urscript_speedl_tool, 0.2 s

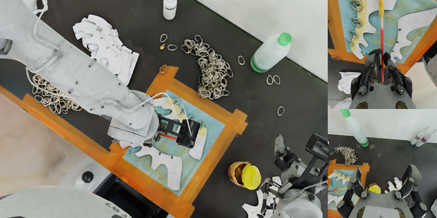R 327 716 20, 38 57 72, 88 0 -47, 120. L -18 863 65, 20 98 -6, -28 0 -96, 5. Camera 927, 0 99 15, 100 0 0

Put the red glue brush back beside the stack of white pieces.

speedl(in_tool([0.000, 0.000, 0.000, 0.00, 0.00, 0.00]), a=5) # right
rq_move(0) # right
speedl(in_tool([-0.056, -0.122, -0.011, 0.14, 0.00, -0.67]), a=5) # left
rq_move(255) # left
